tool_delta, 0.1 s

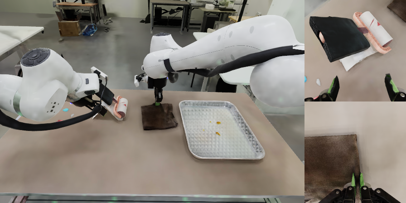R 50 534 688, 0 100 -1, -10 1 100, 9. L -217 468 541, 16 87 47, 85 12 -51, 87. Camera 560, 3 61 79, 100 -4 0

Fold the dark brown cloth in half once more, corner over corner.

R500491478493501500491
